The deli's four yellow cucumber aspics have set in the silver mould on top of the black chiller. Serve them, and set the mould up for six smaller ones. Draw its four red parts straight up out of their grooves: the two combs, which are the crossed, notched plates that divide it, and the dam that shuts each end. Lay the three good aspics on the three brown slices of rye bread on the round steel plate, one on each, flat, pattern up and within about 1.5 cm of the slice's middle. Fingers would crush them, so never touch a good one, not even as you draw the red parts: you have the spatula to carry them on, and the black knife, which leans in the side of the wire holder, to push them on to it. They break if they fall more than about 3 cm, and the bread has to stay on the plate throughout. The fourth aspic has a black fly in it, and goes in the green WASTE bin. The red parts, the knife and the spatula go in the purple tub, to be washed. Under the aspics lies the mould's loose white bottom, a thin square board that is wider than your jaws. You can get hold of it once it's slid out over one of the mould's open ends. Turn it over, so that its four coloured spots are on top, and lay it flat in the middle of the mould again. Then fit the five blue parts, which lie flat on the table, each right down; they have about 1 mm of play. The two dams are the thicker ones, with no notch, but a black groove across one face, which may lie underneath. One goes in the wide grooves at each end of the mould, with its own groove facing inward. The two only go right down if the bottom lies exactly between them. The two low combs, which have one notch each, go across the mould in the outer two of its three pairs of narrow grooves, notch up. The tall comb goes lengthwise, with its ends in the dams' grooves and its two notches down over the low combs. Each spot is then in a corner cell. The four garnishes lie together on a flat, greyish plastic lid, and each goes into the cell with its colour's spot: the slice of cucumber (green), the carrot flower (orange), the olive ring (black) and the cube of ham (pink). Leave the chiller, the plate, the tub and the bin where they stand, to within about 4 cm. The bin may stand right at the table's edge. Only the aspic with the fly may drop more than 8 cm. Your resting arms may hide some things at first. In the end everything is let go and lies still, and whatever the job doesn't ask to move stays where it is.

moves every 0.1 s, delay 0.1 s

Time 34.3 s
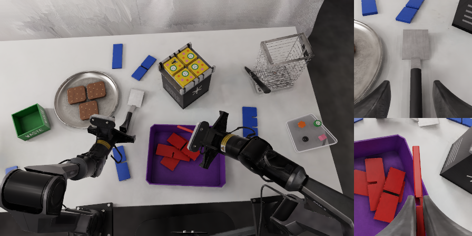C567 R510681311451573548536467587008 L442707337520555581597499477044

R505561493
R504560495496498499494
R503557495492498501494
R504546495493498501494
R506538496494499500494
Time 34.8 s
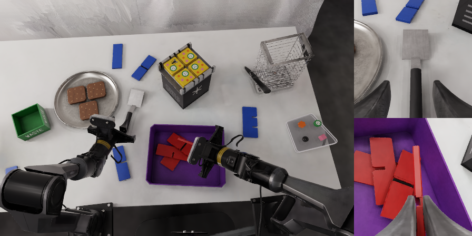C567 R510700309450573547534467588008 L442707337520555581597499477044

R507533495497500498494
R508532495500500496494
R509524496500501496494
R509516496500501496494
R507510495499500497520
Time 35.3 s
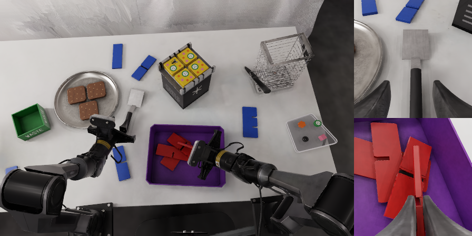C567 R510711309448573545534470589008 L442707337520555581597499477044

R507510495498499497520
R508510494497500497514
R509511493497500496500
R508509494498499496500
R506507496498499497500
